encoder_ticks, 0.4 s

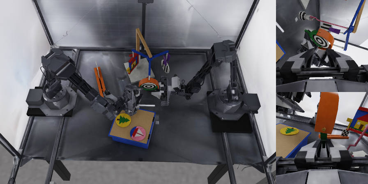R joints -2 18 58 -2 -75 -14, 11 -33 141, 0 100 -1, 97 0 23, 8. L joints -33 17 11 -104 -80 -39, -56 7 218, 77 -55 -32, 38 -1 93, 33. Camera -742 4 1206, 57 1 -82, 3 -100 0
2023,2248,2704,2024,1190,1891,8,1670,2245,2178,865,1143,1604,33

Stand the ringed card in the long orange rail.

1951,2208,2710,1946,1226,1611,0,1670,2245,2179,865,1143,1603,32
